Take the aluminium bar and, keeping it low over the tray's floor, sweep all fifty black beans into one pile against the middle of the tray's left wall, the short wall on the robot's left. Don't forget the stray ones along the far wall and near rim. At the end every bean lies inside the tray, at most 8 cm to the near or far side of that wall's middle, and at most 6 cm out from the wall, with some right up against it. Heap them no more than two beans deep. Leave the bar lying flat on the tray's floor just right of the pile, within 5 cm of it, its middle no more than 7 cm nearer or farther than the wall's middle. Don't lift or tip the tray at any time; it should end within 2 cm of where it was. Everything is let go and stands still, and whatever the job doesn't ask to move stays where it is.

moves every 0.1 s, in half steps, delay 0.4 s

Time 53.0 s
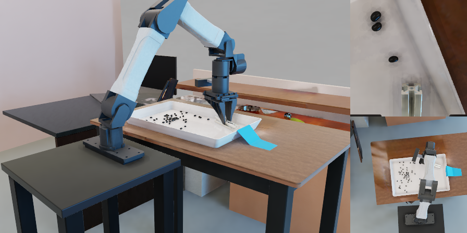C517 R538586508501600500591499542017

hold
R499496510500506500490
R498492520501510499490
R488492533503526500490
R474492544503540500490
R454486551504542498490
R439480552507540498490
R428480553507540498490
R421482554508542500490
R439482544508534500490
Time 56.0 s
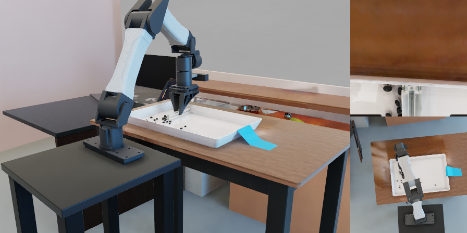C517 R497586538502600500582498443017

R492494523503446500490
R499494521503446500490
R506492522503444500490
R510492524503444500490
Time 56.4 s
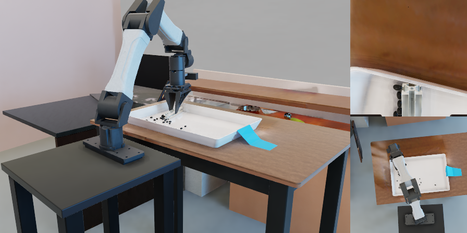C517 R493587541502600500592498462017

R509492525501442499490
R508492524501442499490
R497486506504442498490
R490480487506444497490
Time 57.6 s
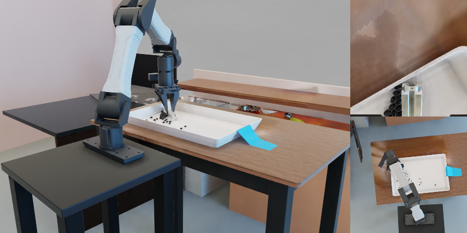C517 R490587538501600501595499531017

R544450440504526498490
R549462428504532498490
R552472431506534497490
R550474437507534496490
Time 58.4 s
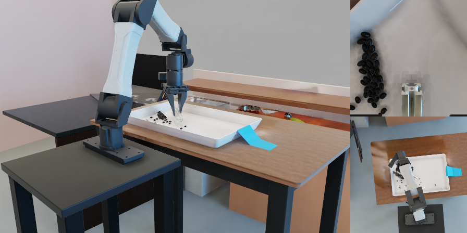C517 R498584522499600498599501517017

R554474438507536493490
R552474439507536493490
R558474442508536491490
R564474445507536490490
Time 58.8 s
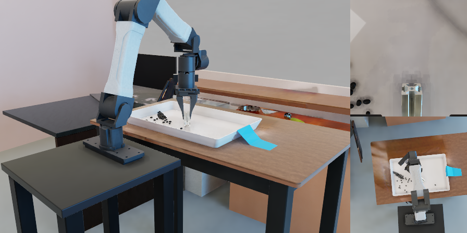C517 R506584511499600499600501499017

R567474448505536491490
R567476445505534491490
R565476446504534493490
R555480448503530494490
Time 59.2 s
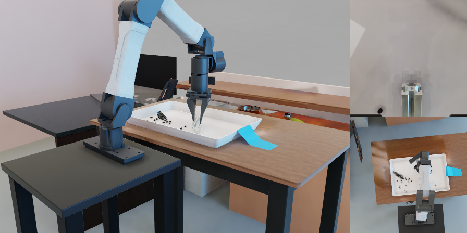C517 R515584499499600499598501480017

R544482462501524496490
R538480469501520496490
R536480477503518494490
R533480477503516494490
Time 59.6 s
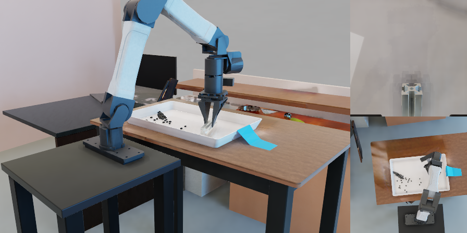C517 R523583489500600500593500463017

R531480482501516496490
R520478488500512497490
R508478494501508499490
R500476494500506500490
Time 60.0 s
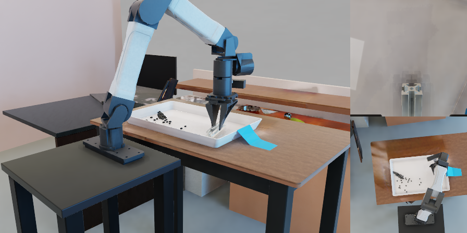C517 R528583483500600500589500455017

R504472496500506497490
R508466497501506496490
R514466500503506494490
R516468501501506493490
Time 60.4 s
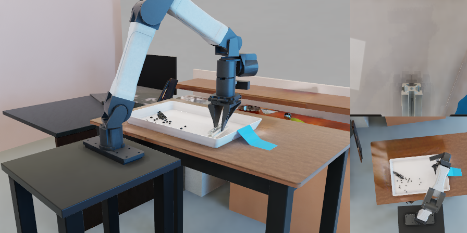C517 R529583481499600500588501452017

R518470504503506491490
R516472501503506491490
R516472501503506491490
R516472501503506491490
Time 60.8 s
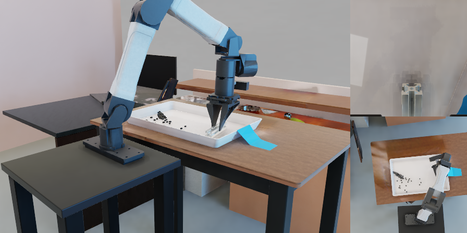C517 R527583480497600499588502452017

R513474501503506491490
R510480501503504494490
R506484500
R506488500
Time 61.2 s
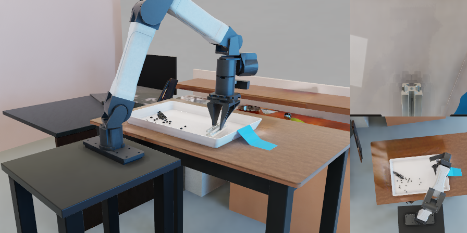C517 R528582480497600499587502451017

R501492501
hold
hold
hold
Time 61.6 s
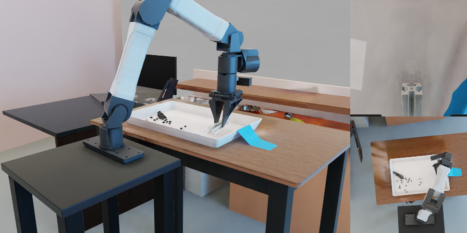C517 R529580480499600500586501450017

hold
R487528502497498506490
R473554502495496511490
R465572502493496513490
R460582501493498513490
R454566508496498510490
R447548513496498507490
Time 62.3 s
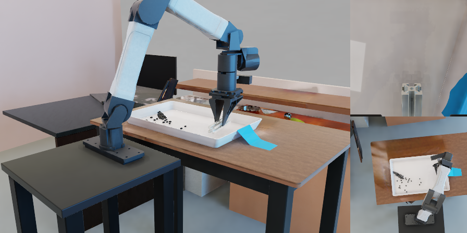C517 R529579480500600500586500449017

R427534521496500507490
R410524530497500506490
R424524524497502509490
R424524527497504509490
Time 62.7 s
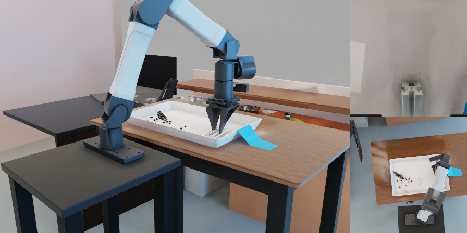C517 R527586481500600500586500449016

R421524530497508506490
R427524524497506509490
R424524530497508509490
R420524534496510507490
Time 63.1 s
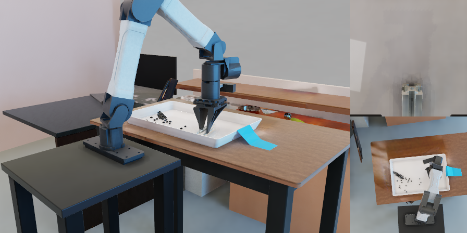C517 R518587486501600500587499450016

R428524526495508509490
R427524527495512509490
R423524529495514509490
R412524537495514509490
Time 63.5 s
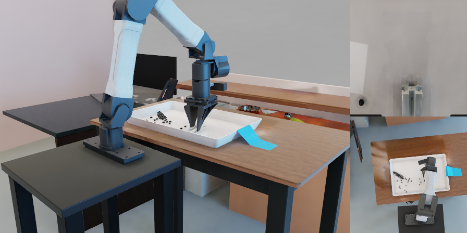C517 R510587492502600500586498449016

R409524537495516509490
R416524536496518507490
R420522534496520507490
R429522537496524507490
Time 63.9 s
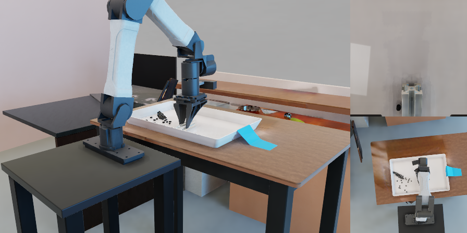C517 R502587499502600500584498446017

R434522540496528507490
R439522535494536506490
R443522534493542507490
R448522517493548507490
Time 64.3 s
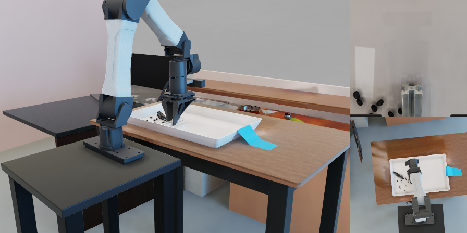C517 R492587507502600500580498441016

R453522500493552507490
R464524491493556507490
R471524484492558506490
R473524482493558504490
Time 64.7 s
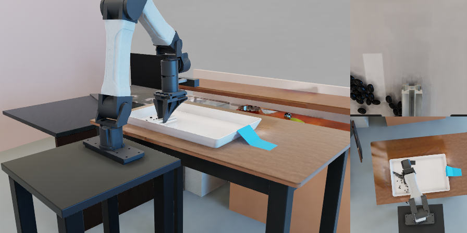C517 R484587513502600501570499428016

R470524479493558504490
R464524482492558506490
R460524484492556506490
R460524490492554506490
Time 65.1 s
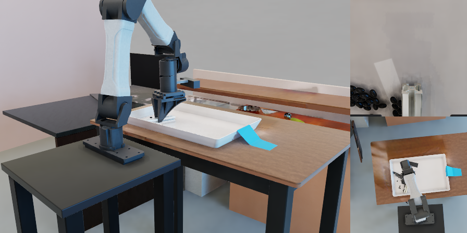C517 R481587515502600501548500413017

R463524495492556506490
R471524516493556504490
R480522533493556504490
R498522531492554506490
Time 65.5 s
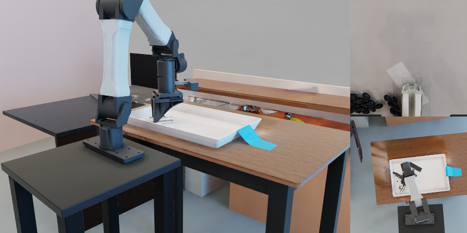C517 R478587515502600501522501402016

R516522529492554506490
R523522519493522504490
R524524509493492504490
R531524496493468504490
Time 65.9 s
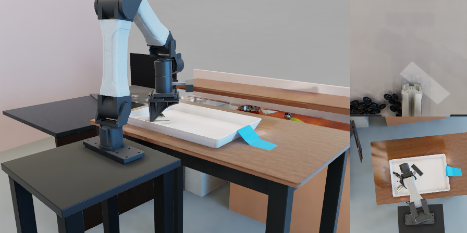C517 R476587519502600501495501400016

R538524486492452506490
R538524481490444504490
R536524479490440504490
R531524480492436503490
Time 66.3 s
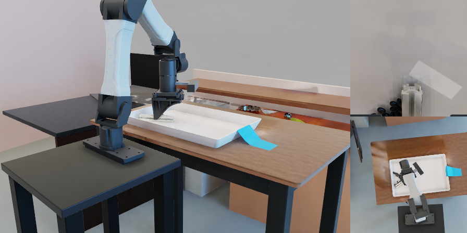C517 R480587524501600501483501401016

R531524480492436503490
R524524481490436504490
R521526484492436506490
R510526493492436506490
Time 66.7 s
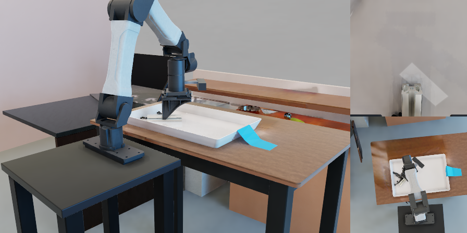C517 R487587524501600501506501400017

R500526497490436504490
R483526506490438504490
R469526515492440503490
R457526519492446503490
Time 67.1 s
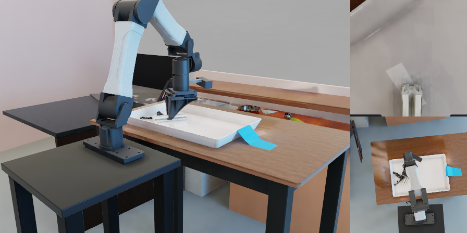C517 R491587524501600501534501406017

R452526521490454504490
R452526521490462504490
R452528521492466503490
R457528517492472503490
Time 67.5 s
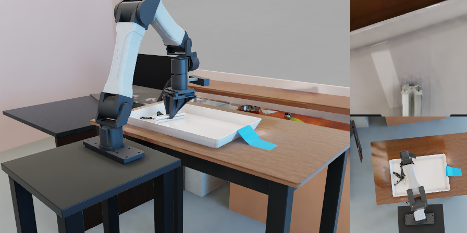C517 R490587527501600502558501419017

R459528511490476502490
R480524492490486502490
R498520476493492502490
R513518460490496502490
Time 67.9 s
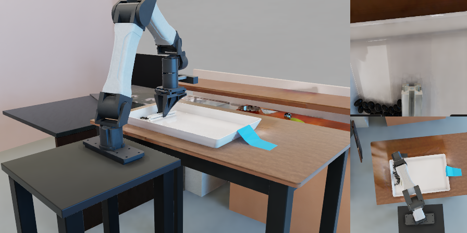C517 R483587532500600501572501430017

R519514451489494503490
R516514454489494503515
R506514464492494503515
R495514473492494503514
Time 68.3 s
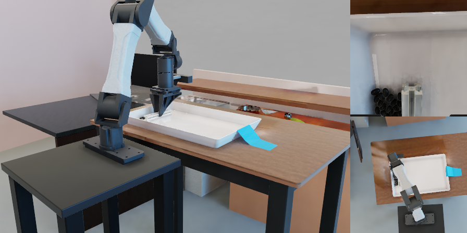C517 R480587533500600501575501434017

R494514475492494503500
R494514475493494502500
R494514478493494502500
R495512482493496502500
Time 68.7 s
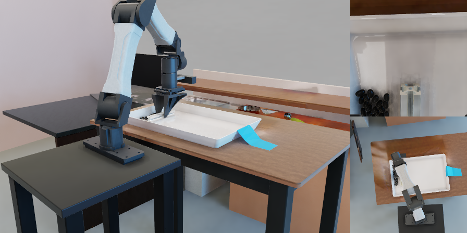C517 R483587531500600501575501434032

R504486501500498500500
R510464515506498497500
R520434514507500496540
R534408516511500494540
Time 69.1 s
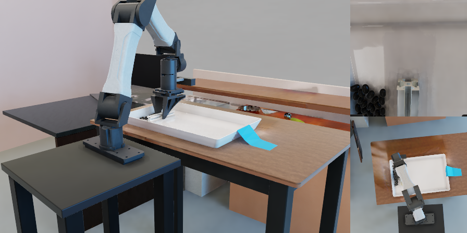C517 R482588528499600498576500435031

R561406497513500493528
R580418480511500494506
R567422476507498496500
R546418486507496496500
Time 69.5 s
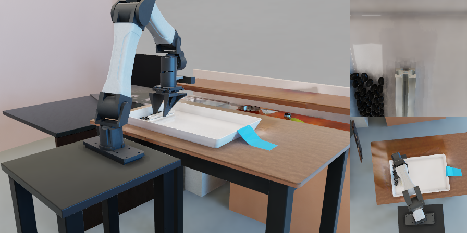C517 R482583526497600495577499436056

R526438505508494494500
R516462515510494493500
R510484513506498494500
R507492510
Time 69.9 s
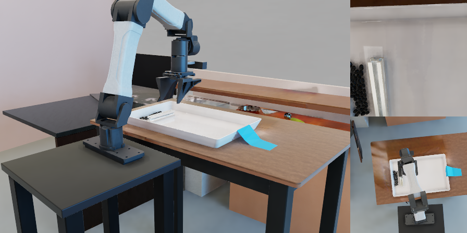C517 R492569521497600497575500434074

R507492510
R507492510
R507494510
R504496507
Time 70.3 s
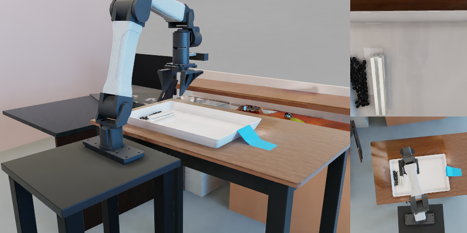C517 R493564521499600499577500436074

R502500504
hold
hold
hold
hold
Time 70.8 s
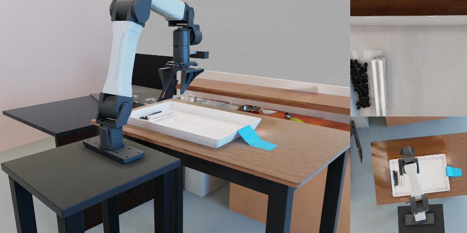C517 R494563522500600501577500436074

hold
hold
hold
hold
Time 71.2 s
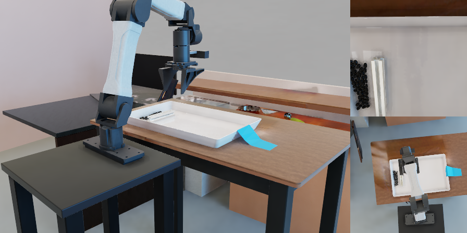C517 R494563522501600500577500436074

hold
hold
hold
hold
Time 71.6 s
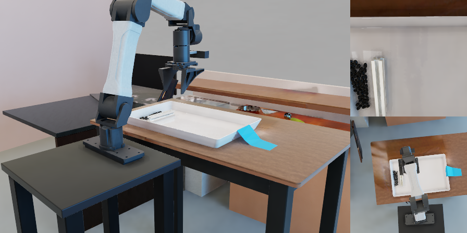C517 R494563522501600500577500436074

hold
hold
hold
hold
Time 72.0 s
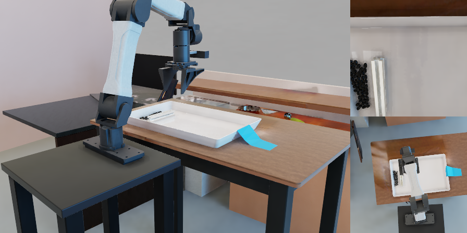C517 R494563522501600500577500436074

done
